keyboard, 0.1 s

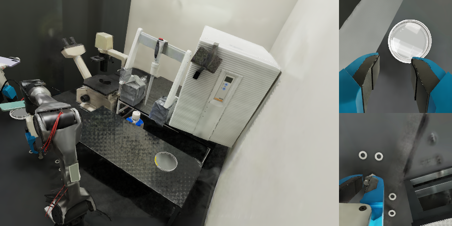R -379 728 599, -7 99 8, 74 0 67, 16. L -636 685 813, -1 95 30, 100 1 -1, 44. Camera 782, 15 54 83, 96 -27 0

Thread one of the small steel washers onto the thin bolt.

R> d1 z15 L> x1
